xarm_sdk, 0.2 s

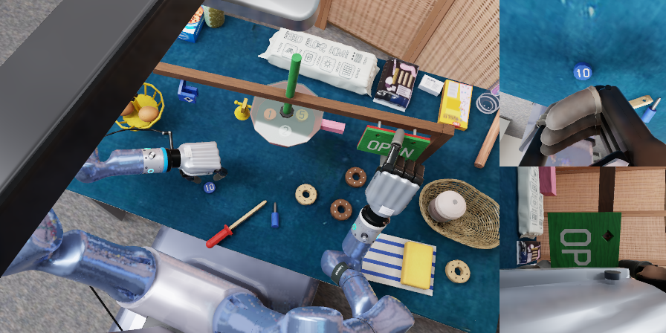R 429 -285 319, 95 28 -12, 12 2 99, 79, tips -23 58 137, -29 155 136, -29 83 76, -47 87 73, -63 88 64. L 292 98 83, -31 -19 -93, 53 -85 0, 32, tips 32 83 134, 38 134 132, 36 85 76, 53 87 71, 70 91 66. Camera 21 -129 1083, 32 13 -94, 36 -93 0
right.set_servo_cartesian([429.4, -285.0, 318.7, 97.1, -0.7, 106.1])
right.set_gripper_position(677)
right.move_thumb(-22.9, 57.9, 137.4)
right.move_index(-29.1, 154.7, 136.1)
right.move_middle(-29.3, 83.3, 76.2)
right.move_ring(-47.1, 86.6, 73.0)
right.move_little(-63.5, 88.0, 64.1)
left.set_servo_cartesian([291.9, 97.8, 83.0, 179.9, 21.1, 31.8])
left.set_gripper_position(279)
left.move_thumb(32.3, 82.8, 133.7)
left.move_index(37.8, 133.9, 132.2)
left.move_middle(35.9, 84.7, 76.5)
left.move_ring(52.9, 86.7, 71.2)
left.move_little(70.5, 91.1, 65.5)

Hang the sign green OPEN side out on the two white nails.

right.set_servo_cartesian([436.4, -284.0, 317.7, 97.1, -0.9, 106.1])
right.set_gripper_position(282)
right.move_thumb(-22.9, 57.7, 137.4)
right.move_index(-29.1, 154.2, 136.2)
left.set_servo_cartesian([291.9, 97.8, 83.0, 179.8, 21.1, 31.8])
left.set_gripper_position(344)
left.move_thumb(32.3, 82.8, 133.6)
left.move_index(37.8, 133.7, 132.1)
